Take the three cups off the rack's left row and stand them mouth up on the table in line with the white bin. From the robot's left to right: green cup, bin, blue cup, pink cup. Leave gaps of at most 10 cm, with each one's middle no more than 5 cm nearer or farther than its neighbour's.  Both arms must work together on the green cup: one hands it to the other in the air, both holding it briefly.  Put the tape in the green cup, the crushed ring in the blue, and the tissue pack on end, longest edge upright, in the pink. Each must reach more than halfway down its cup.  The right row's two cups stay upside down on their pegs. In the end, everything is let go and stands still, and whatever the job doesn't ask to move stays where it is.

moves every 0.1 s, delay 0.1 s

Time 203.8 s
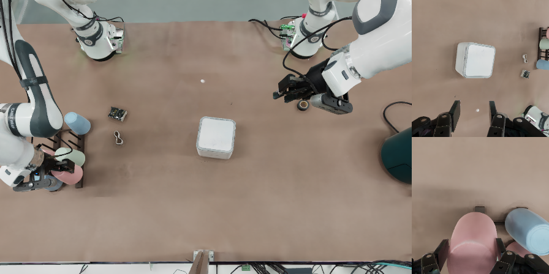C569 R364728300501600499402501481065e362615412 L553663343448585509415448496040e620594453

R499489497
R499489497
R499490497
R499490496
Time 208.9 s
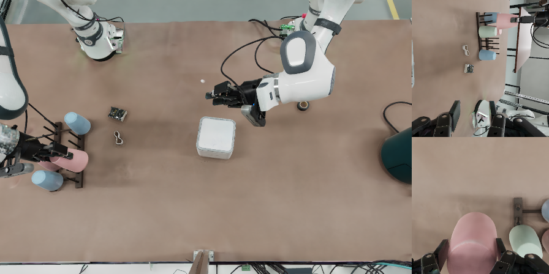C569 R377706308535594500407534487065e359606423 L500678351414548515451413500040e610600438

R521489528497503484490 L449510493501503513500
R519490526497503486490 L454509492501503512500
R519489528497503486490 L451510492501502513500
R521488529497503485490 L448510492501502514500
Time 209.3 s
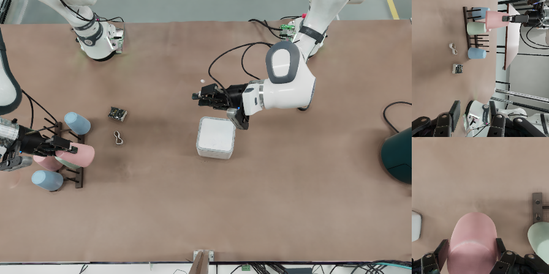C569 R382704312547588499412547490065e358603426 L489682352409539517460408500040e607604432

R519489528497503486490 L453508492500502513500
R519489530497503485490 L450509493501502513500
R520488531497503484490 L448509492501502514500
R517489529498503486490 L455506491501501512500
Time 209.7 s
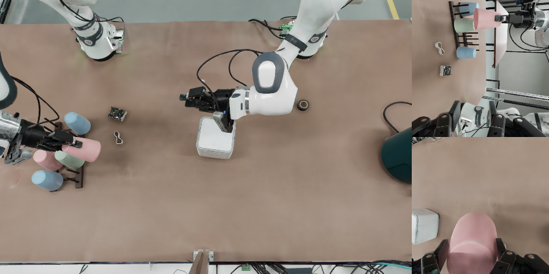C569 R388703317559581497419559491065e357601430 L477685354406529519470404501040e603609425

R518488531498503485490 L454507491501501512500
R522486532498504483490 L454506491501501513500
R525486535497504481490 L455505491501501513500
R525486536497505481490 L456505491501501513500
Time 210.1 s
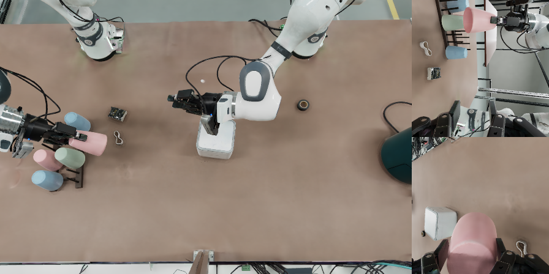C569 R394700322571570495430571493065e357600433 L466689355404521520479402501040e598616419

R524486537497505481490 L461504490501501512500
R523486537498505481490 L466502489501501511500
R523486537498506480490 L472500489501501510500
R523486536498506480490 L476497489502500510500
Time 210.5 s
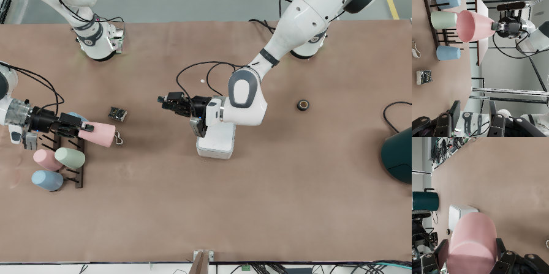C569 R402697329584554493445583495065e357598436 L457692356403514522486401502040e594623414

R522487535498506481490 L480495490502500509500
R522487535498506481490 L483494491502500508500
R522487534498507481490 L486493491501500507500
R522487534498507481490 L488493491501500507500
